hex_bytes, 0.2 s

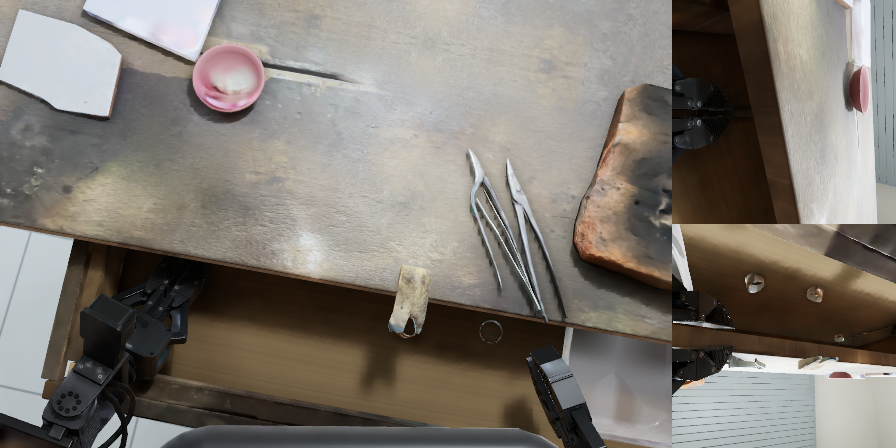R 232 831 16, -30 26 92, -8 -97 25, 20. L -181 917 144, 39 51 77, 89 1 -45, 6. Camera 821, 0 98 20, 100 0 0

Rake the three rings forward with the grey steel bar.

800800800800800800CFB81A8DB82E6C58018C5FFF
